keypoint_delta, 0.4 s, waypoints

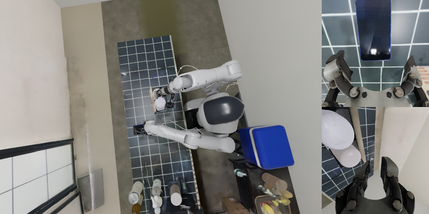R -42 948 212, -67 73 -15, -71 -68 -17, 23. L -163 1236 -36, -32 95 -5, -14 1 99, 120. Camera 1332, -1 99 13, 100 1 0

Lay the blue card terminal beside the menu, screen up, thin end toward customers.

R499499501505505499498500497 L500479499497499505501500497
